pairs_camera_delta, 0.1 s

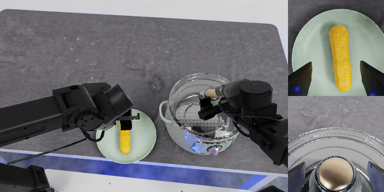R 196 -7 703, -32 -38 87, 93 -31 21, 71. L -88 71 709, 12 13 98, 99 -4 -12, 53. Camera 767, 1 -56 -83

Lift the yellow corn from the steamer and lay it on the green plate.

R: position x=+4 y=+7 z=-8 rotation rx=-0.2 ry=+0.2 rz=-0.1 grip=+7 | L: position x=+0 y=+0 z=+0 grip=+1
